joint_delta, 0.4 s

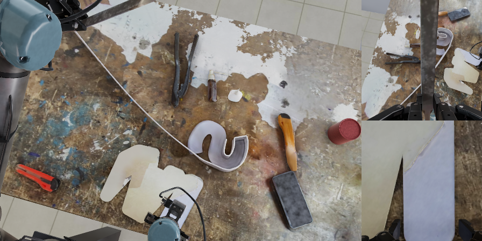R joints 120 -92 147 -145 -90 -136, 206 -31 9, 0 0 -100, -25 -97 0, 87. L joints 75 -73 36 -60 -102 243, 571 231 560, 4 -24 -97, -98 -21 1, 20. Camera 286 -52 1174, 23 6 -97, 26 -96 0

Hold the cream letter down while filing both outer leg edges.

R501512503486500501501 L500500500500500500481
